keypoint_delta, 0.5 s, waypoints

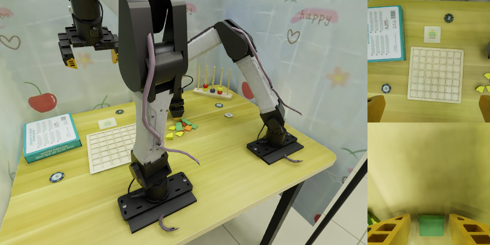R -37 461 747, 0 100 0, -23 0 97, 39. L -250 163 552, -25 88 40, 87 2 50, 94. Camera 474, 0 56 83, 100 0 0

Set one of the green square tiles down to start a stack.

R500500503499500495498500504 L500500500
